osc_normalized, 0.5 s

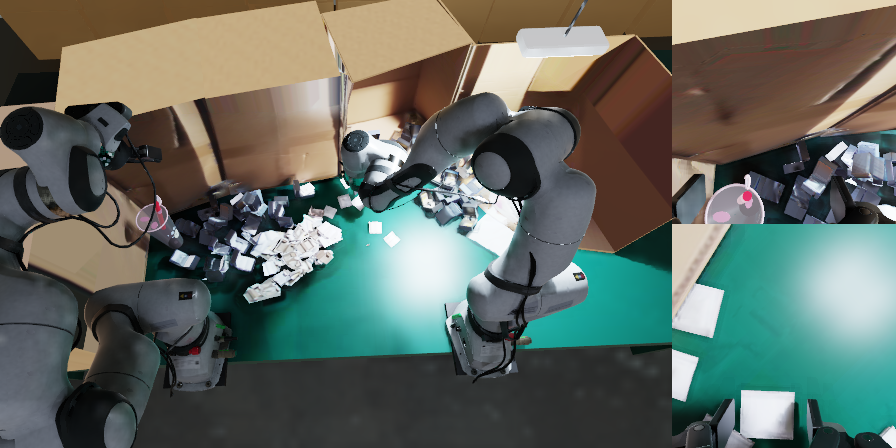R 429 -99 36, 10 -11 -99, -71 -70 1, 56. L 350 470 394, 47 -2 -88, 3 -100 4, 89. Camera -219 4 1156, 44 -1 -90, -4 -100 -1

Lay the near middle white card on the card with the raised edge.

[-0.004, 0.001, -0.032, -0.001, 0.002, -0.013, -0.25, 0.000, 0.000, 0.000, 0.000, 0.000, 0.000, -1.00]
